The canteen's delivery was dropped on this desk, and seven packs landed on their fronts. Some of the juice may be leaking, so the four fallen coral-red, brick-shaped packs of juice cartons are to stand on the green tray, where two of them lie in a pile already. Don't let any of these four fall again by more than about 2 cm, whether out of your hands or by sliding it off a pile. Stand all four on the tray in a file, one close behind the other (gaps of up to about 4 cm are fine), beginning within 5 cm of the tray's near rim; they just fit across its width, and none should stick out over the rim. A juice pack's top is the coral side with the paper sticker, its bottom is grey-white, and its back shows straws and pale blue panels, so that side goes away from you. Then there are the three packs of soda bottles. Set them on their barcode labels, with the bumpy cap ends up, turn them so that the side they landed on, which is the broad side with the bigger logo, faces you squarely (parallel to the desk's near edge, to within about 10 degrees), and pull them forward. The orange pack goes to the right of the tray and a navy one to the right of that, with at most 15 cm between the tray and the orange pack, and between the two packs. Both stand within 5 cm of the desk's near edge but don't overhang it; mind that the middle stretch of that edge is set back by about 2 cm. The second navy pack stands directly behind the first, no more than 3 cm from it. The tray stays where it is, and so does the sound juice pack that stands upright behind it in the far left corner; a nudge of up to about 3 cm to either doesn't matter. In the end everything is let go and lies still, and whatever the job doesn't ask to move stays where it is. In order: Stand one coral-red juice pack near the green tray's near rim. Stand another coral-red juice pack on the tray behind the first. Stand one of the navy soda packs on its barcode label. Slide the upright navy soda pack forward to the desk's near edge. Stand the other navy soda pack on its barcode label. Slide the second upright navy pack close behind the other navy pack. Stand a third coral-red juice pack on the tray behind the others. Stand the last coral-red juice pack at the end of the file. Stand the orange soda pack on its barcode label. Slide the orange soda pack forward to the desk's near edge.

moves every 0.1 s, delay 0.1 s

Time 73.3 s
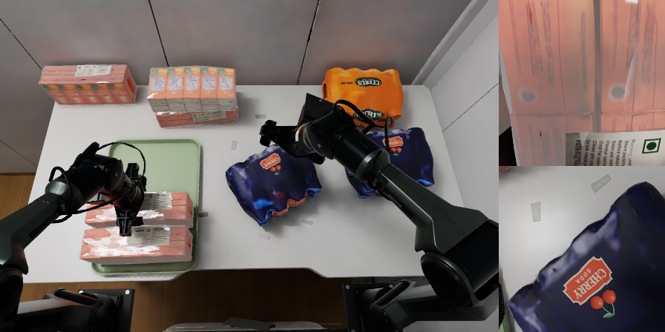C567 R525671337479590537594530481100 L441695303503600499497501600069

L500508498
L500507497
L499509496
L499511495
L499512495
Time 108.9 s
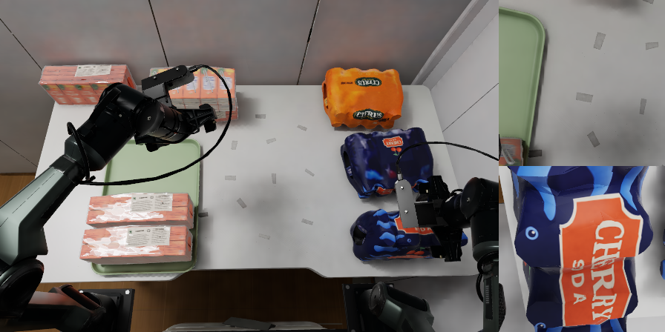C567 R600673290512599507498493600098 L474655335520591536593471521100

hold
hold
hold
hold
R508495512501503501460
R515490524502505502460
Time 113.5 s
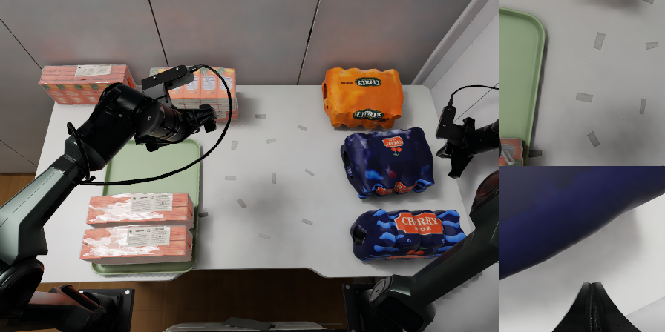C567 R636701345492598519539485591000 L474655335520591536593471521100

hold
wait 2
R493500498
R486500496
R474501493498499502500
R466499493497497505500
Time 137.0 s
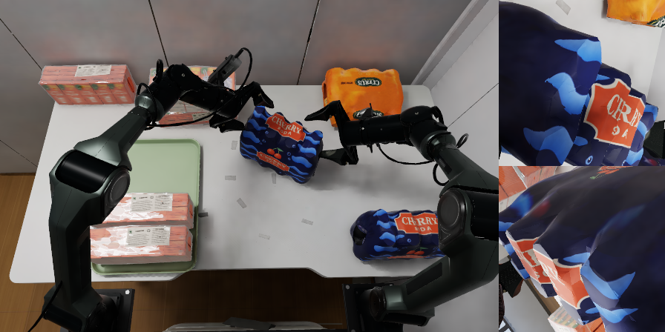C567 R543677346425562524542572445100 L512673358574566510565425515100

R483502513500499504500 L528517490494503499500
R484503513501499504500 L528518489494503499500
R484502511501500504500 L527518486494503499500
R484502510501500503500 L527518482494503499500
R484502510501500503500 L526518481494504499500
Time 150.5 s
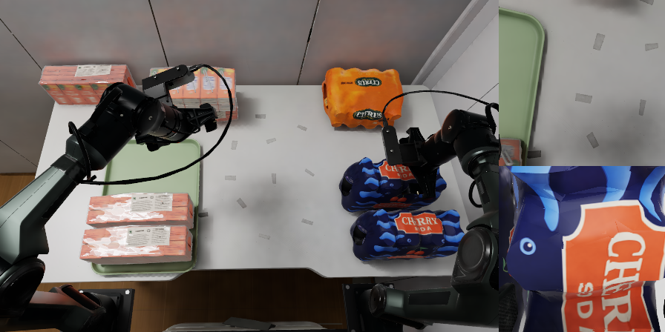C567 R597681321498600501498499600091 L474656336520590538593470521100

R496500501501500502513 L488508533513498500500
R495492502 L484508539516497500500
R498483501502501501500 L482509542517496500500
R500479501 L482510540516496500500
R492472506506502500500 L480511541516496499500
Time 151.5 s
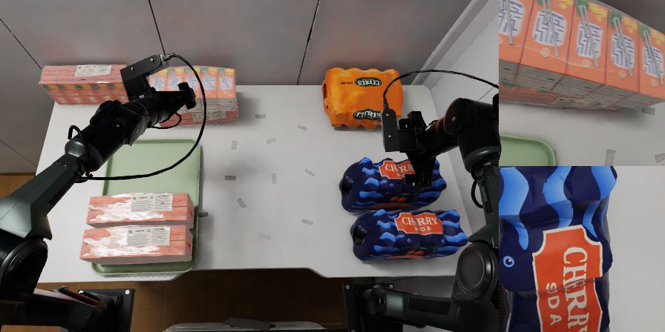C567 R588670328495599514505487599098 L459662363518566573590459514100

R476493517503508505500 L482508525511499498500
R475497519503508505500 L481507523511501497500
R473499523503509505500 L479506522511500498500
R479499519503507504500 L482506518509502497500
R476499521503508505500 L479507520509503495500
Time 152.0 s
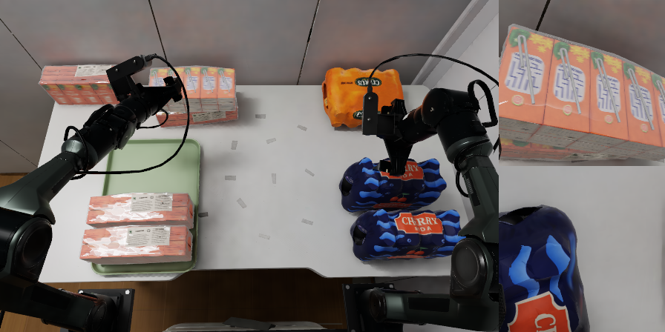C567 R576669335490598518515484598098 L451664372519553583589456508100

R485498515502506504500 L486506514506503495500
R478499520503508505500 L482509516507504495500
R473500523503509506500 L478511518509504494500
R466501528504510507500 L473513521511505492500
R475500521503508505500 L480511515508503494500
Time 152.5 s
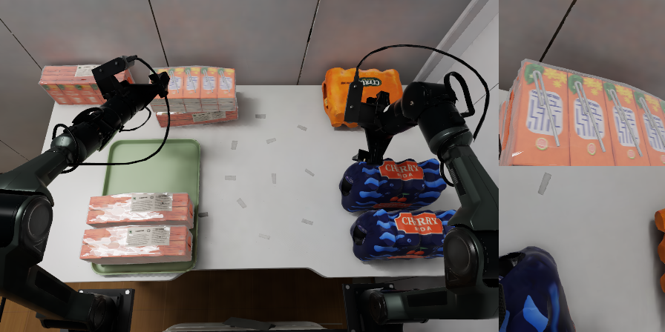C567 R566670341485597521525483595098 L442667379527540587586448498100

R474500521503508505500 L488517512507504494500
R472500523503509506500 L493523511507505493500
R465501527504510508500 L495530513508507492500
R475500520503508506500 L493522510506504494500
R474500520503508506500 L498517507504502497500
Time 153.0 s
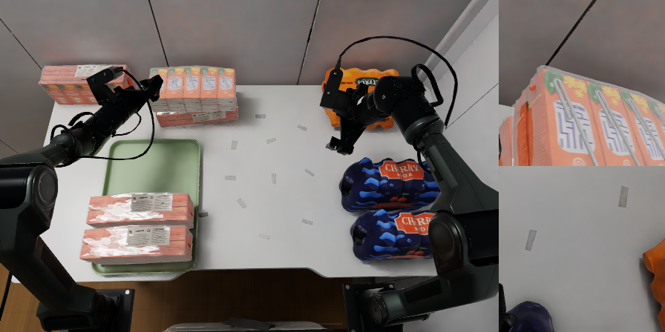C567 R553671349480595525535483592098 L439677382536530588579440488100

R471500522503509506500 L504513505503501499500
R464501526504510508500 L506515505
R474500520504508506500 L504512505
R473500520504508506500 L502506504
R470500521504509507500 L500501503
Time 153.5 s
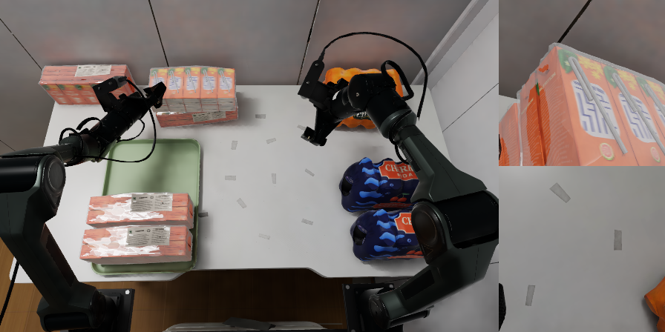C567 R542673355476592530545483588098 L441682383537529588579440486100

R463501525504511508500 L499500503
R474500519503508506500 L499500503
R474500519504508507500 L499500503
R471500520504508507500 L499500503
R463501524505510509500 L500499502
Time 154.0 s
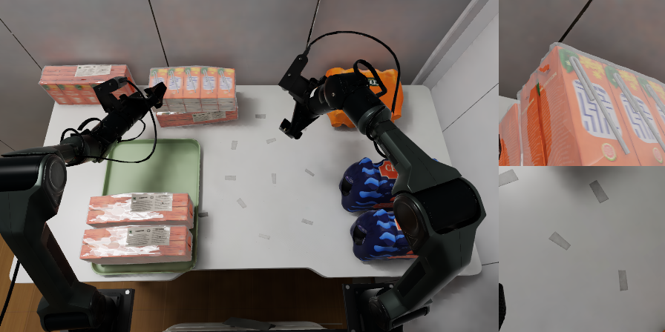C567 R529675362472589535555485582098 L441682383537528588579440486100

R472500518504508507500 L500498502
R473500518504508507500 L500498501
R471501520504508507500
R464502524505509509500
R474501518504507506500
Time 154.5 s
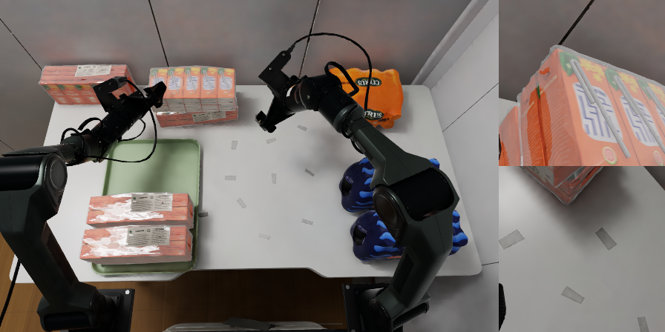C567 R515678367466585541565489575098 L441682384537528589579440486100

R474502518504507506500
R472504519505507507500
R465506522506508509500
R474504517504506506500
R477507515504505505500
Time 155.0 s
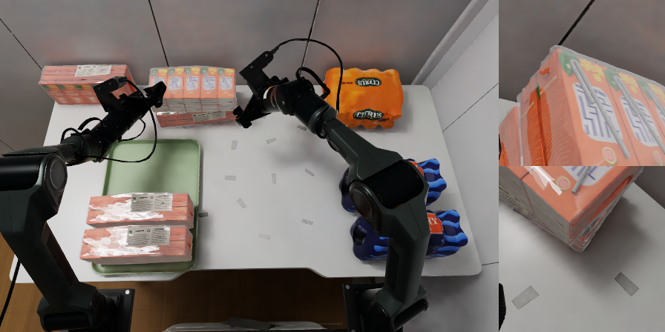C567 R502683373463580546573494568098 L441682384537528589579440486100

R480508515504505505500
R479509515504504505500
R481508513504504504500
R485504511504503503500
R489502509504502502500
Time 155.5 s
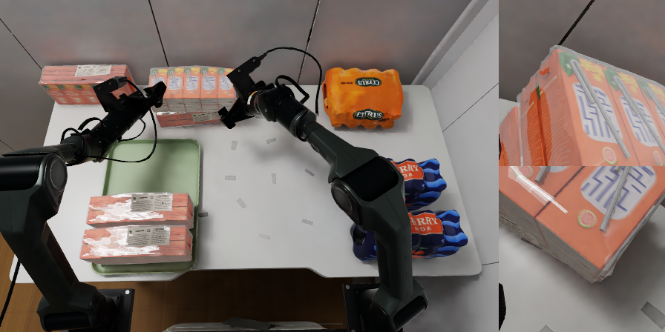C567 R494689375461578550576496565098 L441682384537528589579440486100

R493502508503501502500
R495502507
R495502506
R494501506
R494500505
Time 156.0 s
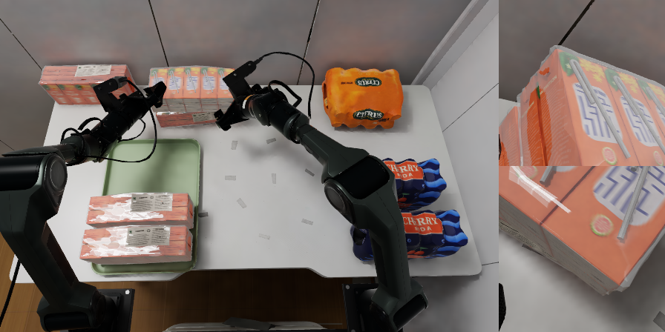C567 R492693376461577550576497564098 L441682384537528589579440486100

R494500505
R497497506
R498496506
R499494506
R499493506
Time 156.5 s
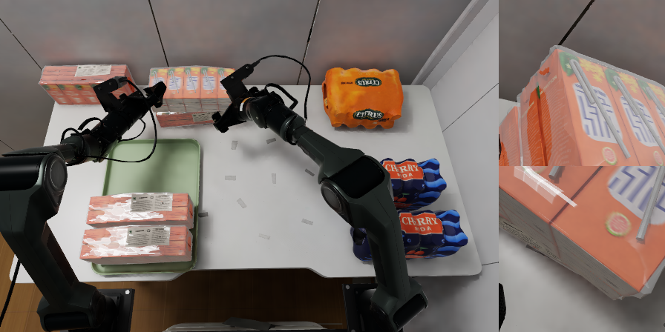C567 R491694376461577550577497564098 L441682384537528589579440486100

R499493506
R499493506
R500494504
R500497503
hold
hold
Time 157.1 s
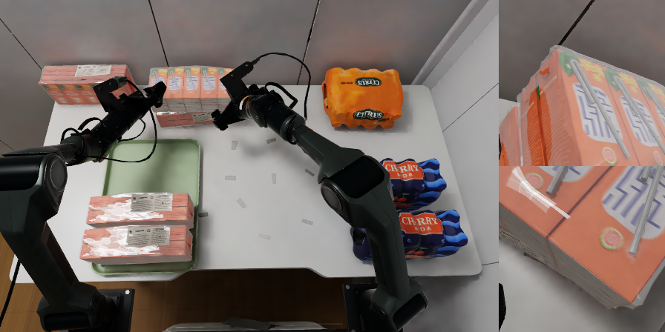C567 R491693377461576552577496564098 L441682384537528589579440486100

hold
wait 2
R495500501 L507499501500499500500
R490500502500499500500 L512499501
R487500501 L515499501500498500500
R488502499 L513500501
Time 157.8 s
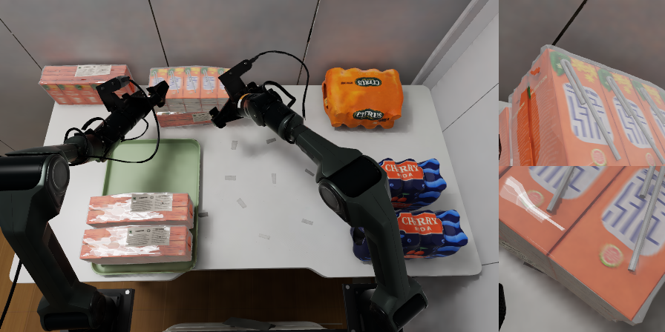C567 R488692379460575553577496564098 L444681384537527589578440485100

R490503497 L509501501
R492503497 L507501500
R492502497 L507501500
R489503496 L508501500
R487502495 L509501500
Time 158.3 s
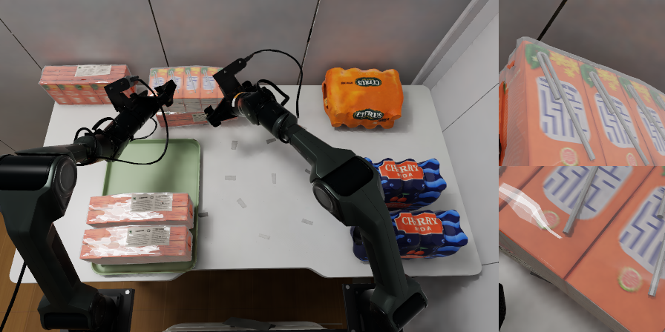C567 R486692380461575553577496563098 L447681384536527590579440487100

R487502494 L507501500
R488502494500497500500 L507500499
R488502493500496500500 L507500499
R488502493500496500500 L507500499
R488502494500496499500 L507500499
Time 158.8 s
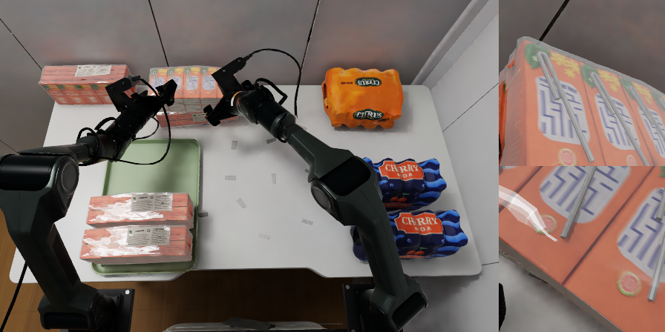C567 R486692380462576553578496563098 L447681385534527590579440488100

R488502494500496500500 L507500499
R489502494500497500500 L506500499
R489502494501497500500 L506500498
R489502494501497501500 L506500498
R489502494501497501500 L505500498
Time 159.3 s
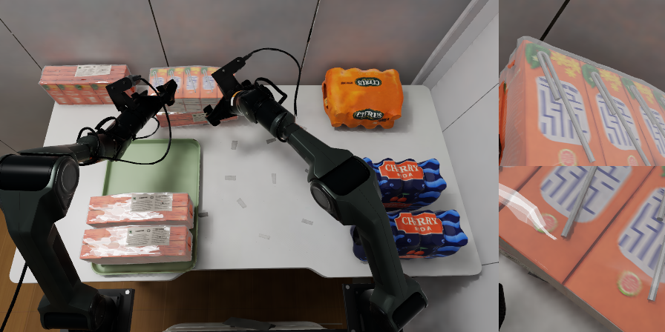C567 R486692380462576552577495563099 L447681385534528590579440488100

R489502494501497500500 L505500499
R489502494 L505500499
R489501494 L504499499
R477494490503495503500 L514494497503504498500
R468487488504493505500 L521490495504506497500
R467486487505493505500 L522489495504507497500
R466490480503493504500 L521494490503507497500
R465494474502493503500 L521497486501507497500
R465494473501493503500 L521498486501507497500
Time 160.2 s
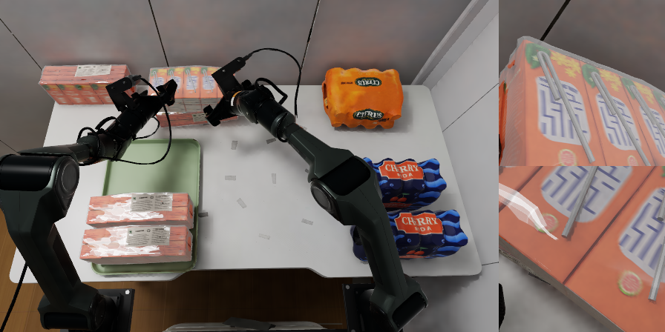C567 R486692380461576553577495563099 L447681384534527590579440489100

R466493469501494503500 L521498482501507498500
R466493466501494503500 L520498479501507498500
R466493465501494503500 L520498478502507498500
R466492469501494503500 L520498482502507498500
R466492470501494503500 L520498484502507498500
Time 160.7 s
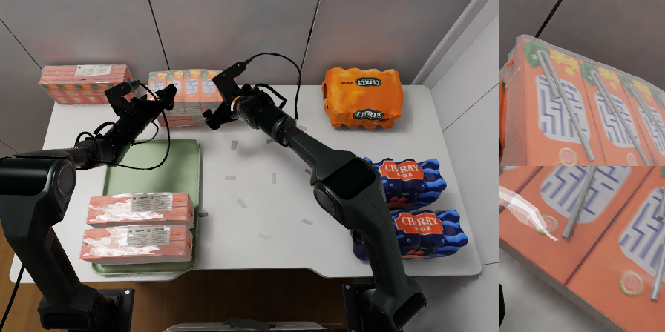C567 R486692376462575553578496562100 L447681380535527590579440488100

R466492470502493503500 L520498484501507498500
R466492471502493503500 L520498485501507498500
R466491471502493503500 L520498484501507498500
R466491471502493503500 L519498483501507498500
R466491472502493503500 L519498484502507498500
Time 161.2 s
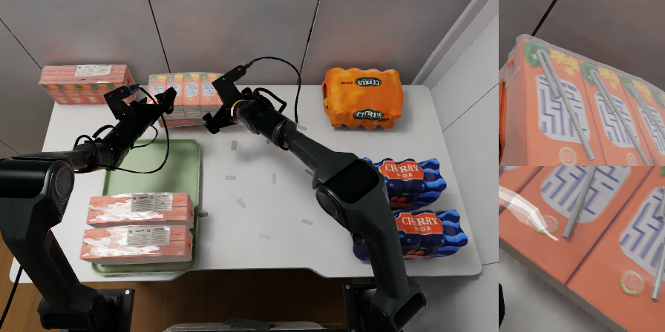C567 R486692374462575553578496562100 L447681378535528589579440488100

R466491474502493503500 L519498486502507498500
R466491476502493503500 L520498489502507498500
R466491477502493503500 L520498490501507499500
R466491478502493503500 L520498490501507499500
R466491478502493503500 L520498490501507498500
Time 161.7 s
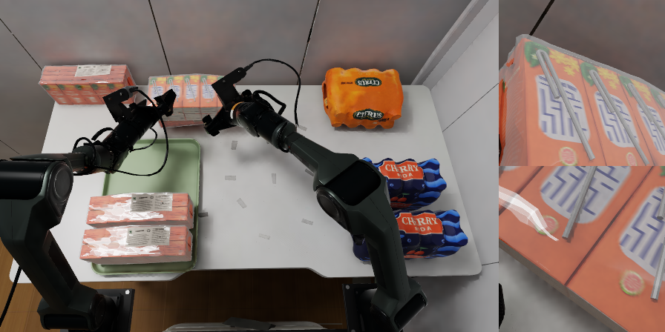C567 R486692373462575553579496562100 L447681377535527589579440487100

R466491478502493503500 L520498490501507498500
R466491478502493502500 L520498490501507498500
R466491478502493502500 L520498490501507498500
R479494486502495501500 L511499494500504499500
R492497494501498500500 L503500497500501500500
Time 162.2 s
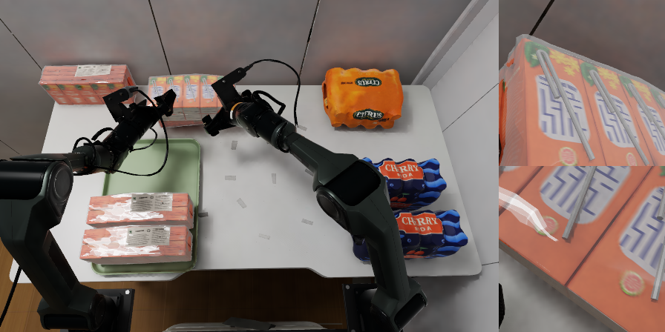C567 R486692373462575554579496561100 L447681377535527589579440487100

R503500501501500500500 L496501501499499501500
R505501502500500500500 L495502501
R514484500 L485486500499499501500
R523466499500501501500 L475470500
R520455493498506507500 L472468496495494502500
R515450489497510512500 L470472493492488503500
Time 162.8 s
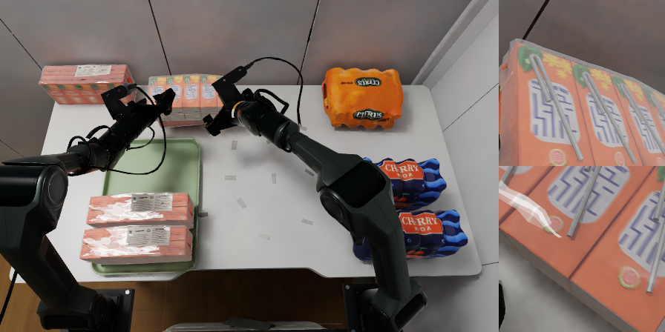C567 R487685371460574554578497563099 L447675375537530588579440487100

R512463490495511512500 L470484494491486502500
R507475486493512514500 L470497489487483502500
R503481483491513516500 L468504484484481501500
R498485480490514519500 L465507478481480501500
R492485480491515522500 L463508475480480501500
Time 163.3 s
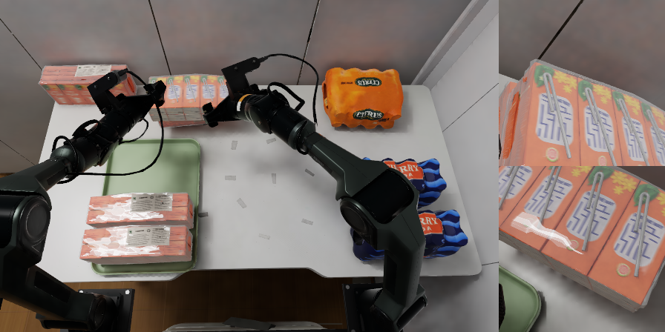C567 R486673365453570555585518550099 L442669371521544587581443509100

R489488483492515522500 L460509470478481501500
R488492485492515522500 L459509466478481500500
R488496489492514522500 L457508468480482500500
R495497494494510515500 L466506473484489500500
R495499496494510515500 L466505470483490499500
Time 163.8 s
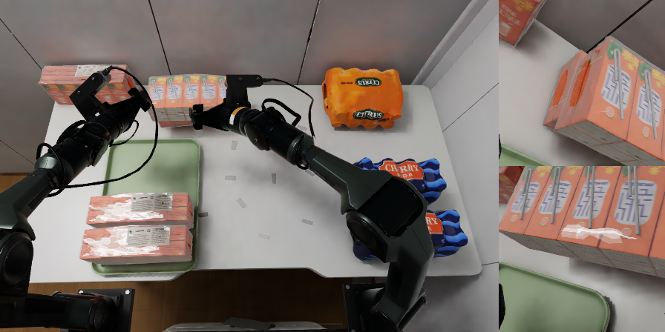C567 R479671358444561556583546532099 L433670359504565576577450538100

R499499498496508511500 L472503477487493498500
R496502497495510514500 L470500477488491497500
R493505497495512517500 L469499477488491498500
R491509499494514520500 L474499483491492498500
R490513501494514521500 L479499490495494499500
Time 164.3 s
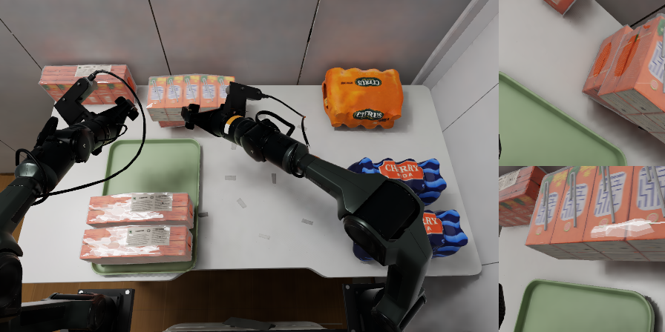C567 R473671357439550561572567517099 L426671349502577564573455552100

R491517504495515520500 L484500496498496499500
R492519506495516520500 L486499499499496500500
R494520507495516520500 L486500499499496500500
R494519507495515520500 L486500499499496500500
R496519507495514521500 L488500499499497500500
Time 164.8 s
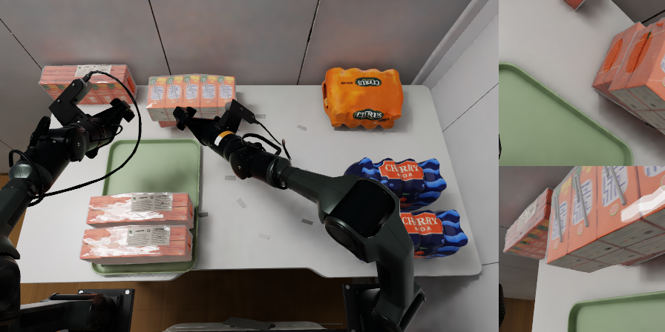C567 R467677357439538569554584502099 L425671349501577563572456553100

R497518506495514521500 L492499500
R500517505494514522500 L497499500
R502517503494514522500
R505517503494514522500
R506517503494513522500
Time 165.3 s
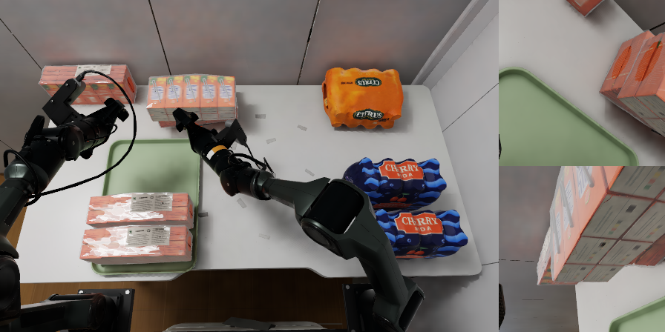C567 R464683358442525578526596489099 L423671348500578563571456555100

R509518511494512521500
R510517517494511518500
R510514521495509515500
R509507522497506510500
R509503521499504505500
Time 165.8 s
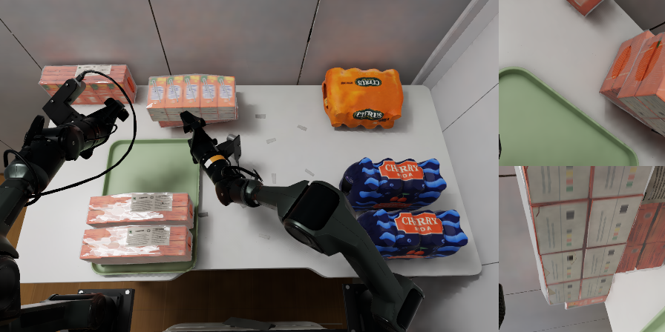C567 R463690361447518583502598480099 L423671348500578563571456555100

R509501520500503502500
R509501518
R509502517
R509503516
R508504516
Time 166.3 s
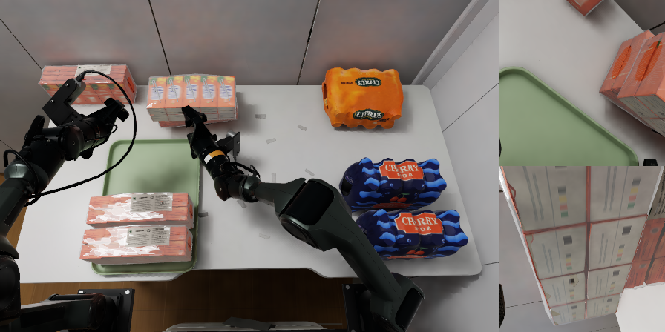C567 R464690365448516584499598481099 L423671348500578563571456555100

R508504513
R508503510
R508502508
R508502507
R508502507
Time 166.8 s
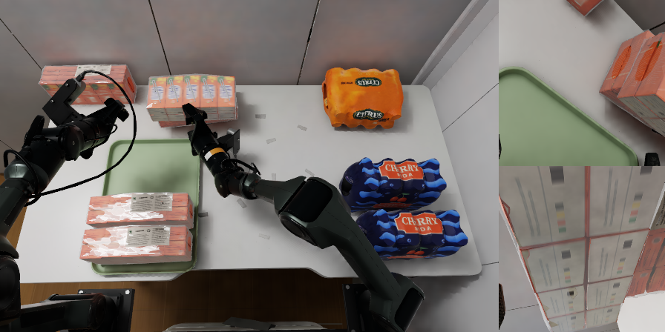C567 R464691367448516584500598481099 L423671348500578563571456555100

R508502507
R507501506
R504500504
hold
hold
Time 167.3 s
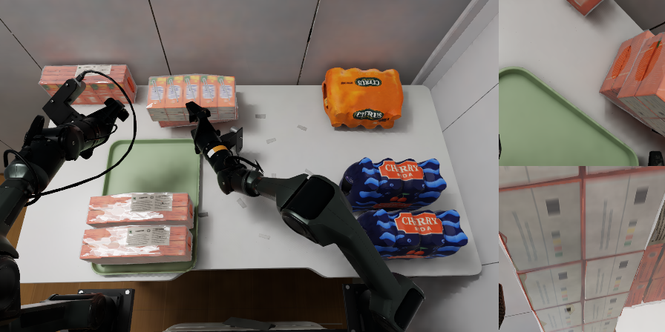C567 R466692369449518584500598479099 L423671348500578563571456555100

R499498499
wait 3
R500498506500499500500
R501498512500498500500
R501498515500497500500
R502500514
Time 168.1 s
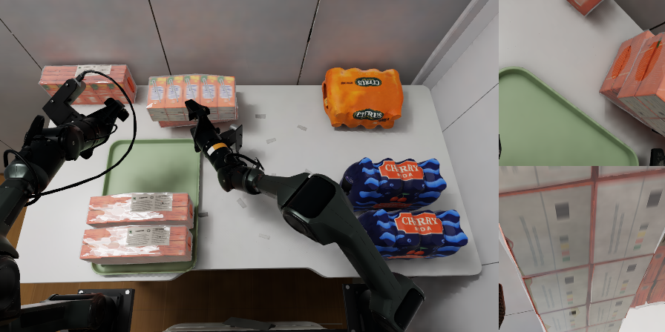C567 R465690371447517583500598480099 L423671348500578563571456555100

R502504511
R501507509
R500507508
R501506509
R501506510
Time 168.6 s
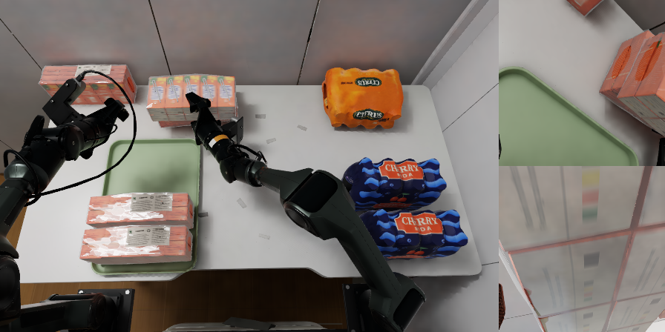C567 R465690375446517583500598480099 L423671348500578563571456555100

R501505507
R501506504
R501506502
R501506501
R501506501
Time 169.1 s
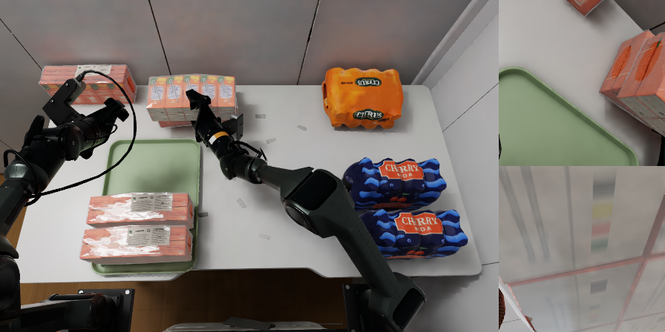C567 R465690377446517583500598480099 L423671348500578563571456555100

R501505501
R501505501
R501503501
hold
hold
hold
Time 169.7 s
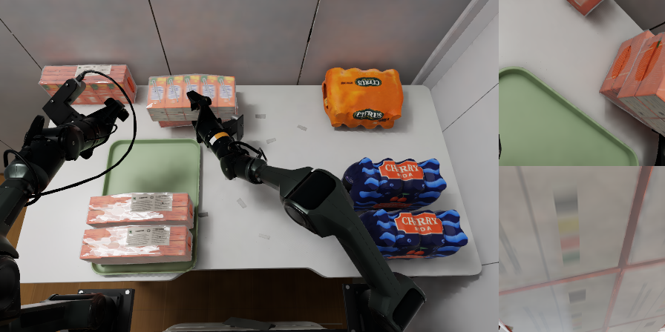C567 R466691377447518583501598479099 L423671348500578563571456555100

hold
R499491500501500501460
R498482500501500501460
R499473501502500501460
R499462503503500501460
R498467502504500502460
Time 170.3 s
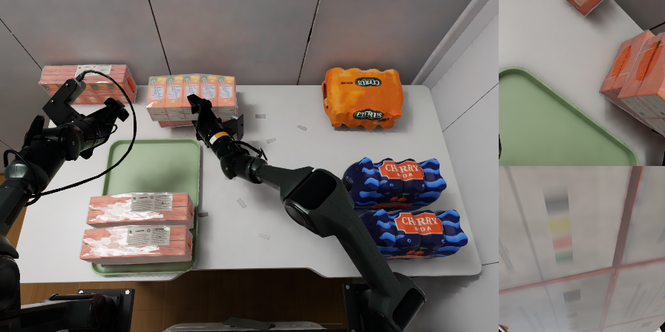C567 R466691377447520582501597477074 L423671348500578563571456555100

R498472501506500502460
R498473501508500503490
R498472501508501503490
R498454502509501504490
R499435504511501504490
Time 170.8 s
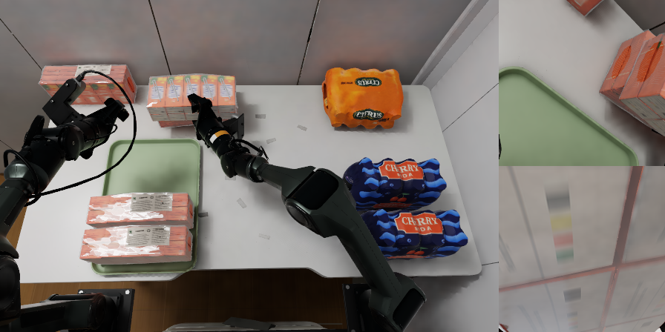C567 R466691377447521582502597476074 L423671348500578563571456555100

R500428504511501504490
R501422504511501504490
R499424504513501505490
R498427505515502506490
R497428506516502507490
